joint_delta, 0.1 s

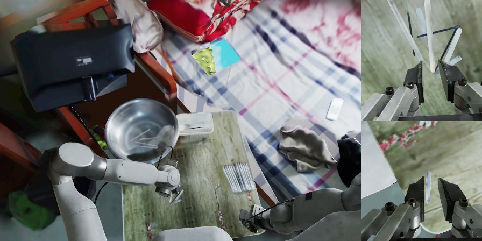R joints 64 34 -166 131 58 -8 9, 173 -270 84, 8 21 -97, 93 -36 -1, 19. L joints -28 -68 99 -108 -153 11 -51, 325 49 72, 0 0 -100, -30 -95 0, 18. Camera 75 16 1336, 44 -3 -90, -6 -100 0

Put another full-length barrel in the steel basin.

R500500500500500500500501 L503499499502500500500501
